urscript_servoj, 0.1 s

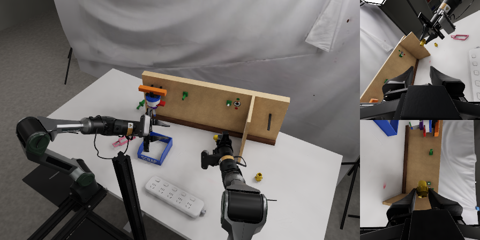R joints 8 89 -36 -16 -33 -79, 372 -88 203, 80 54 -26, 22 14 96, 31. L joints -15 67 -28 71 -31 -16, 276 105 233, 64 -70 -32, -70 -36 -61, 40. Camera -314 -331 1018, 60 38 -70, 53 -85 0
servoj([0.1435, 1.5482, -0.6250, -0.2865, -0.5770, -1.3719]) # right
rq_move(176) # right
servoj([-0.2673, 1.1680, -0.4849, 1.2325, -0.5481, -0.2822]) # left
rq_move(152) # left

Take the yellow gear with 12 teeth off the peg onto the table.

servoj([0.2013, 1.6026, -0.6918, -0.5635, -0.7168, -1.3519]) # right
rq_move(255) # right
rq_move(154) # left
